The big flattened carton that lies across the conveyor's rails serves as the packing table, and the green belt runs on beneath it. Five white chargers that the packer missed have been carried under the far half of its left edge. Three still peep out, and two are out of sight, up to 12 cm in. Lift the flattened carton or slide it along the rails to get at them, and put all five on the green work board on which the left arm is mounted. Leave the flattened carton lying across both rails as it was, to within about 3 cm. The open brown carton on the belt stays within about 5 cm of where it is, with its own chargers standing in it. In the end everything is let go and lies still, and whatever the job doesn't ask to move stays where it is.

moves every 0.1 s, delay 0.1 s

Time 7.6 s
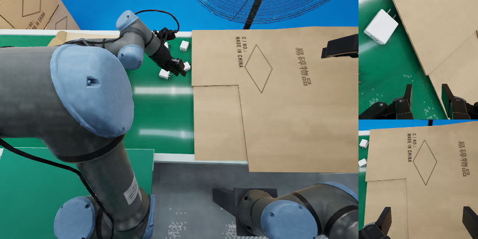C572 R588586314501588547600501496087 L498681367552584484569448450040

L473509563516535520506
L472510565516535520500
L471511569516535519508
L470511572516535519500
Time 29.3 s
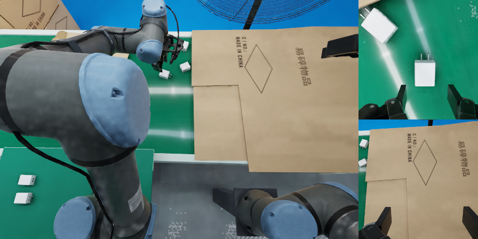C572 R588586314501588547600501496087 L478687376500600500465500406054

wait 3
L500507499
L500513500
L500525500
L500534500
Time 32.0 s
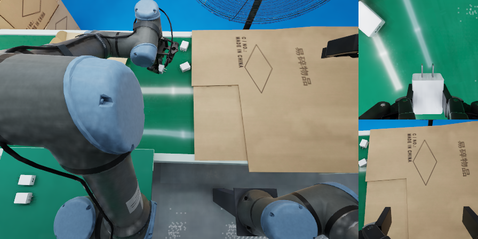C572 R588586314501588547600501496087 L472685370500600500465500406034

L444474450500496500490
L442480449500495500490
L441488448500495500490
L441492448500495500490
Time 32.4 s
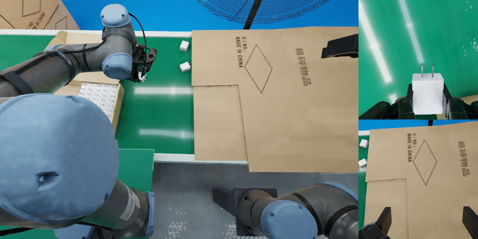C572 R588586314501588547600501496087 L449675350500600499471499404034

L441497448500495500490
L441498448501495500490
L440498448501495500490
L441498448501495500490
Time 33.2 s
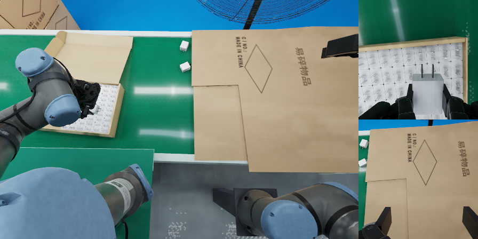C572 R588586314501588547600501496087 L408673314500600500483500401034

L441499448500495500490
L441499447500495500490
L441499447500495500490
L441498447500495500490
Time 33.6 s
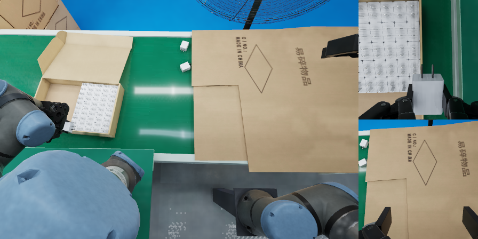C572 R588586314501588547600501496087 L386672295500600500490500401034

L441501447500496500490
L442504447500496500490
L447513452500496500490
L452520458500497500490
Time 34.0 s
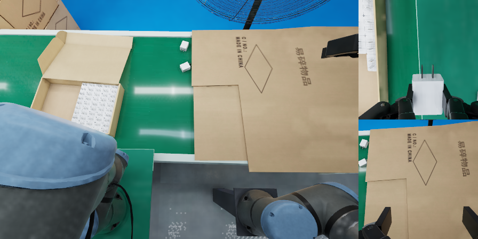C572 R588586314501588547600501496087 L364673275500600500495500400034

L467528471
L478531479500499500490
L491527491
L496522495
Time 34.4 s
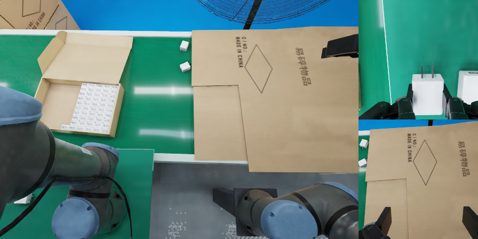C572 R588586314501588547600501496087 L352682265500600500498500400034

L501512500
L501507500
L500501500500499500515
L500500500500499500515
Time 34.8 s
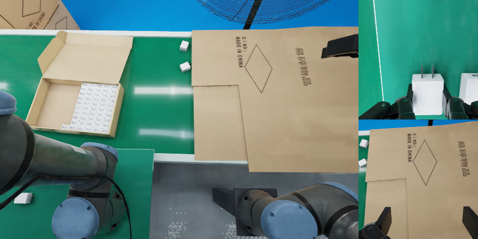C572 R588586314501588547600501496087 L351687265500600500498500400034

L501500500500500500515
L500500500500500500511
hold
hold
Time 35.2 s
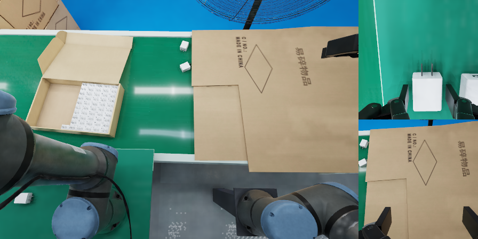C572 R588586314501588547600501496087 L351686264500600500499500400049

L500492500
L500484500
L504475504
L507472508
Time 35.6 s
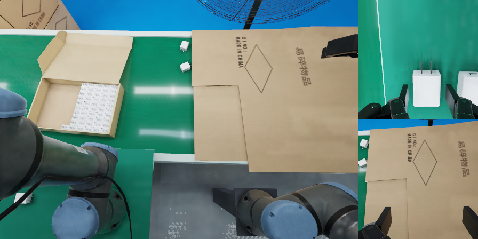C572 R588586314501588547600501496087 L352683265500600500499500400049

L520473521500497500500
L529477530500495500500
L544484544500492500500
L549488551500491500500
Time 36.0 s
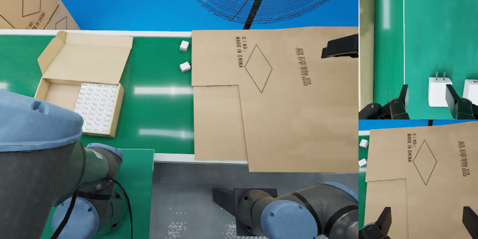C572 R588586314501588547600501496087 L360674273500600500503500400049

L555494557500489500500
L556498557500489500500
L556501557500488500500
L556501556500487500500
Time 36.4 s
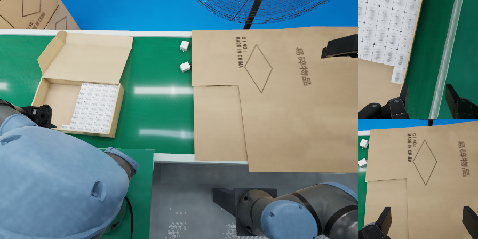C572 R588586314501588547600501496087 L380672293500600500516500401049

L555501556500486500500
L556501557500486500500
L556501557500485500500
L556501557500485500500
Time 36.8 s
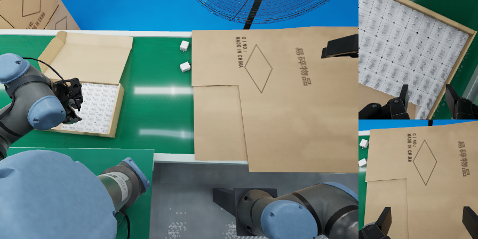C572 R588586314501588547600501496087 L400672314500600500533500406049

L556501557500484500500
L556502557500485500500
L556502556500484500500
L556502556500484500500
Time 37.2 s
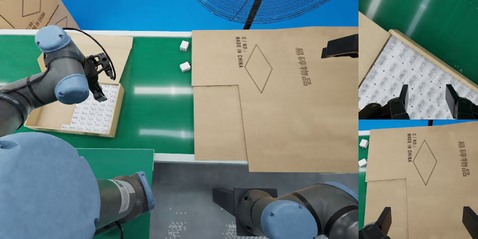C572 R588586314501588547600501496087 L424672337500600500553500415049

L556502556500484500500
L556502556500484500500
L556502556500484500500
L556502556500484500500
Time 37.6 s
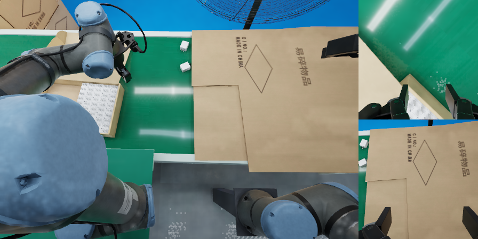C572 R588586314501588547600501496087 L442673356500600500568500427049

L556502556500485500500
L556502556500485500500
L556504556499486500500
L556507556499486500500
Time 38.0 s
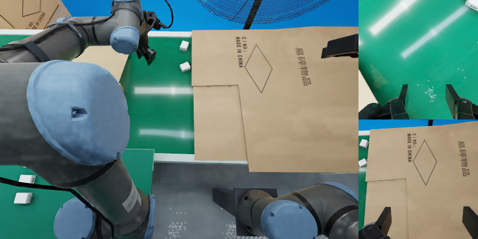C572 R588586314501588547600501496087 L465673379500600500582500443049

L555512555499487500500
L555515555500488500500
L554519554500489500500
L554522554500490500500
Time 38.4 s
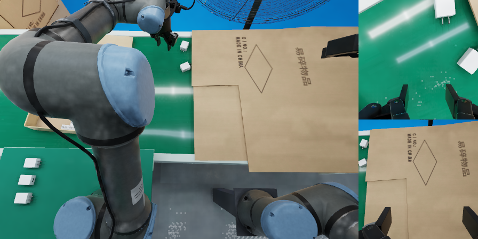C572 R588586314501588547600501496087 L483677397500600500589500455049

L548524547500491500500
L542523541500493500500
L528518528499496500500
L519514519499497500500
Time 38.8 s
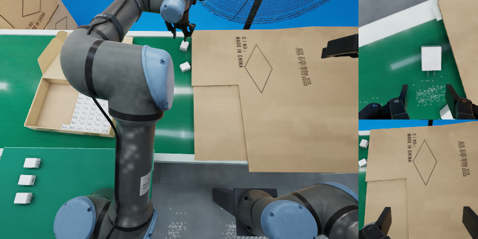C572 R588586314501588547600501496087 L500685414500600500594500465049

L508507507
L505504503
hold
hold
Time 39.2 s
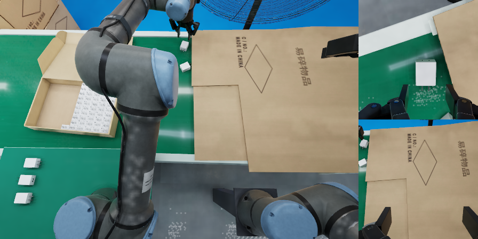C572 R588586314501588547600501496087 L504687418500600500594500467049

hold
hold
L499507498
L499512498
L497525497
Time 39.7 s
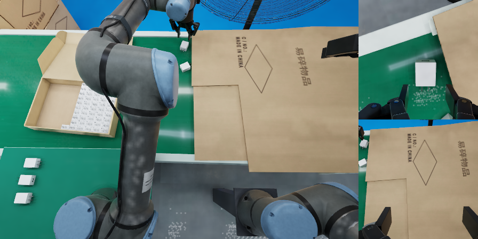C572 R588586314501588547600501496087 L504689417500600500594500467049

L497534497
L497536497
L498531499
L498523500
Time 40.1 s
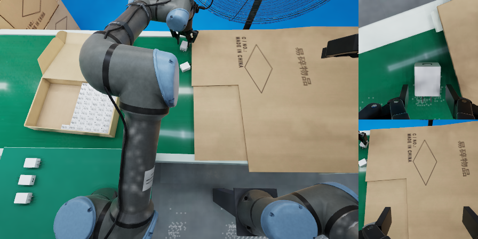C572 R588586314501588547600501496087 L503700416500600500594500467049

L498519500
L499510500500500500491
L499504500500500500491
L499499500500500500460
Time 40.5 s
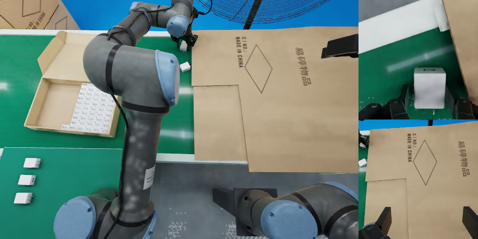C572 R588586314501588547600501496087 L503705416500600500594500467041

L499499500500500500460
L499499500500500500461
L499499500500500500466
L499499500500500500466
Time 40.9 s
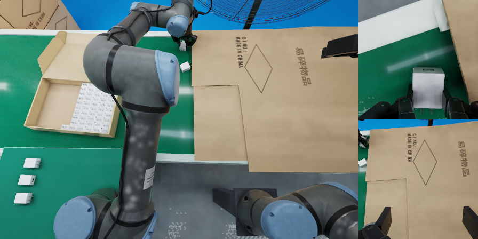C572 R588586314501588547600501496087 L503705416500600500594500467034

L499499500500500500466
L499491500
L499483500
L498466498
L496454497
L487451484501503500490
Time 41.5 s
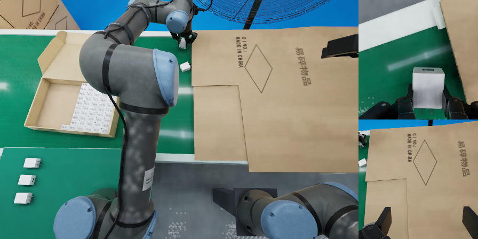C572 R588586314501588547600501496087 L503697416500600499594500467034

L478457473500505500490
L466463457500508500490
L459464450500509500490
L454473442501511500490
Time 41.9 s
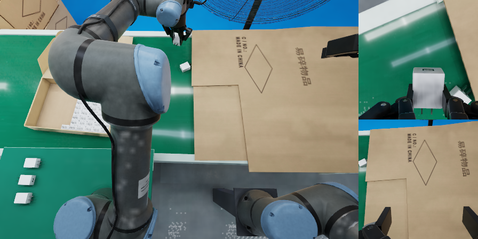C572 R588586314501588547600501496087 L491680402500600499591500458034

L453479441501511500490
L452488439501512500490
L451492439500512500490
L451496439500513500490
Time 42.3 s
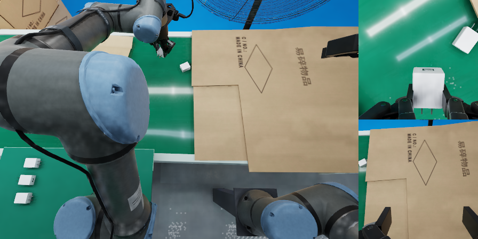C572 R588586314501588547600501496087 L474675379500600499584500445034

L451497439500513500490
L451497438501514500490
L451497438501515500490
L451497439501515500490
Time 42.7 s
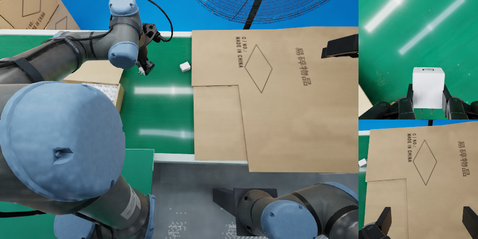C572 R588586314501588547600501496087 L455674356500600500573500431034

L451497439500515500490
L451497438500515500490
L452498438500516500490
L451498438501516500490
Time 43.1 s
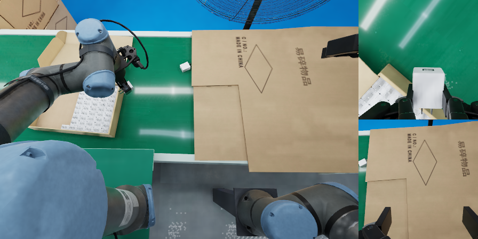C572 R588586314501588547600501496087 L439673336500600499560500420034

L451498439501516500490
L451497439500515500490
L451498438500515500490
L451498438500514500490
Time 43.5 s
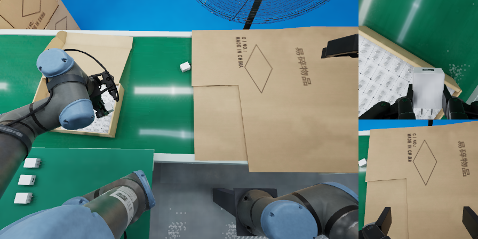C572 R588586314501588547600501496087 L419673310500600500540500408034

L450498437500514500490
L451498438500514500490
L451498438500514500490
L451499438500513500490
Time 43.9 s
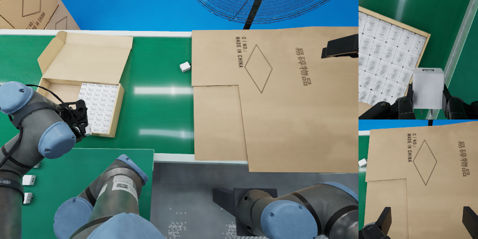C572 R588586314501588547600501496087 L403672290500600500525500403034

L451498438500512500490
L451501437500511500490
L451503437500511500490
L456513443500510500490
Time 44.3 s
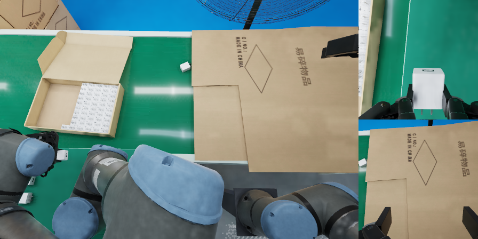C572 R588586314501588547600501496087 L382672264500600500508500400034

L461519449500509500490
L473528464500506500490
L480530475500504500490
L491527489
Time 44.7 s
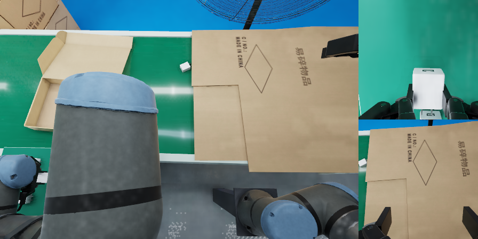C572 R588586314501588547600501496087 L371679250500600500500500400034

L496521495
L500511500
L500506500
L499501500500500500515
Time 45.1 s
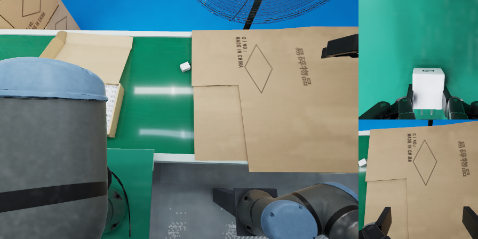C572 R588586314501588547600501496087 L370686248500600500498500400034

L500500500500500500515
L500499500500500500515
L499499500500500500511
hold
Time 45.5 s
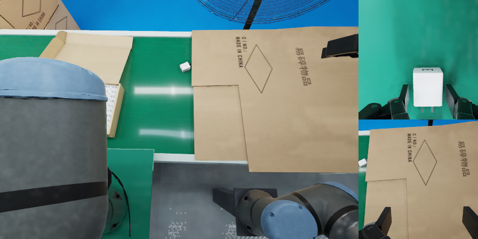C572 R588586314501588547600501496087 L370686248500600500498500400049

hold
hold
hold
L500491500
L500483500
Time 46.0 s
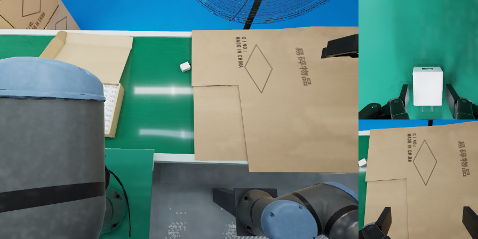C572 R588586314501588547600501496087 L370686248500600500498500400049

L504474504
L509472508
L522474522
L532478533500498500500
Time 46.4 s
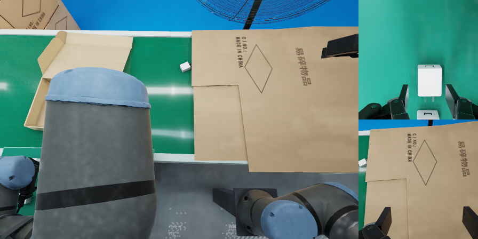C572 R588586314501588547600501496087 L373676251500600500499500400049

L546485548500497500500
L552489554500496500500
L557496559500496500500
L557499559500496500500
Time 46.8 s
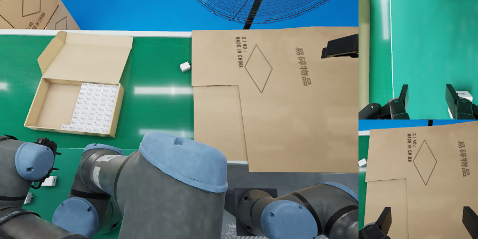C572 R588586314501588547600501496087 L389672267500600500502500400049

L557501559500495500500
L557501559500495500500
L557501558500495500500
L558502559500495500500
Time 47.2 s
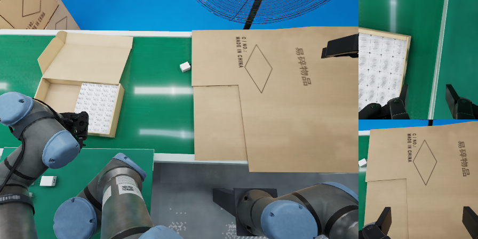C572 R588586314501588547600501496087 L410672289500600500509500400049

L558502559500494500500
L557502559500494500500
L557502558500494500500
L557502558499495500500
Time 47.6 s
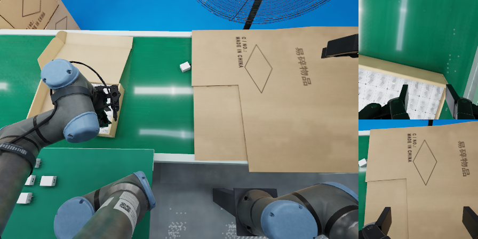C572 R588586314501588547600501496087 L431672311500600500516500401049

L557502558499494500500
L557502558500494500500
L557503558500494500505
L557503558500495500505
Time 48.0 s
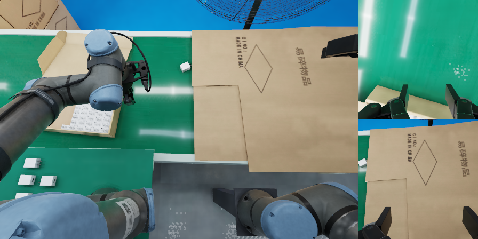C572 R588586314501588547600501496087 L455673335500600500524500403049

L557504558499495500505
L557506557500495500500
L556511557500495500500
L556514557500495500500
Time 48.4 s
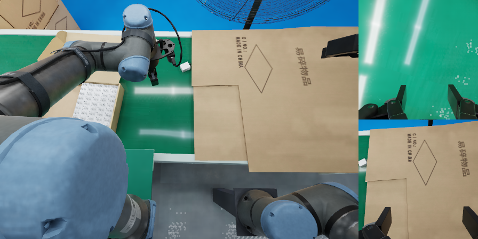C572 R588586314501588547600501496087 L476674357500600500530500405054

L555519556499496500500
L556522556499496500500
L549525549499497500500
L544524544
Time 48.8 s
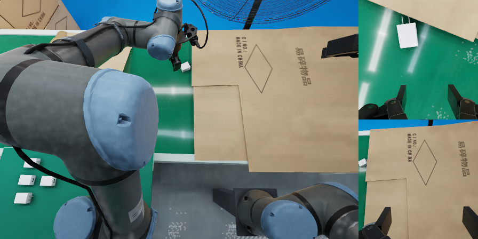C572 R588586314501588547600501496087 L496681377500600500535500407054

L530519529500499500500
L521514520
L508507508
L504504504
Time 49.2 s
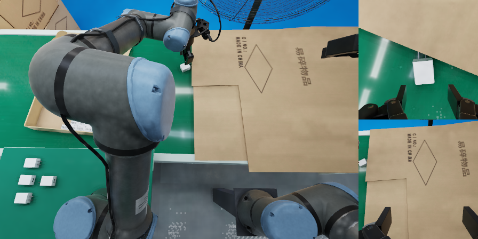C572 R588586314501588547600501496087 L504686386500600500536500407054

hold
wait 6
L500506500
L500512500
L500525499
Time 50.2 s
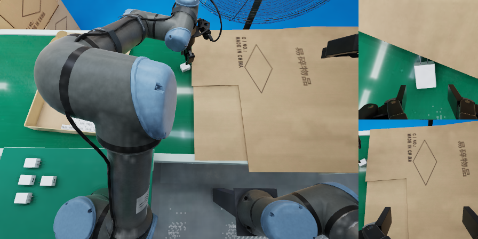C572 R588586314501588547600501496087 L505688386500600500536500407054

L500534499
L500535499
L500530500
L500523499
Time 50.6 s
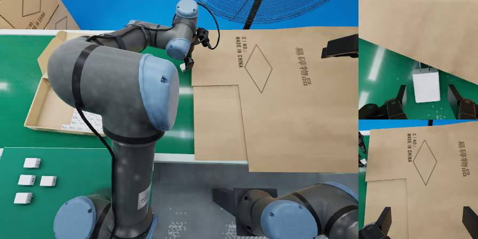C572 R588586314501588547600501496087 L505699386500600500536500407054

L500519499
L500510499500499500488
L500503500500499500488
L500499500500500500460
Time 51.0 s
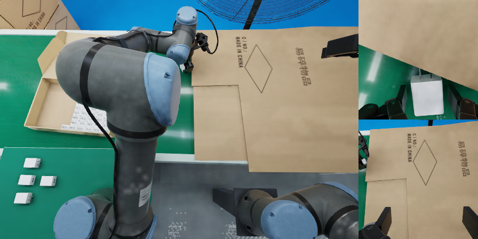C572 R588586314501588547600501496087 L505705386500600500537500407043

L500498500500500500460
L500498500500500500460
L500498500500500500466
L500498500500500500466
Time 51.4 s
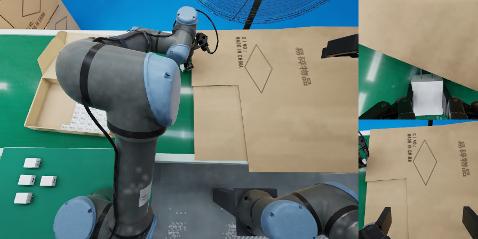C572 R588586314501588547600501496087 L505705386500600500537500407034

L500498500500500500466
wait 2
L494498501
L487497501
L487484500
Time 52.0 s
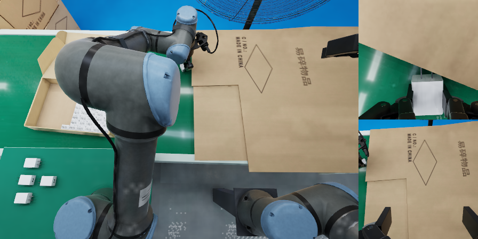C572 R588586314501588547600501496087 L503704386500600500537500407034

L492472500
L492459494
L486454489500501500490
L472455475500502500490
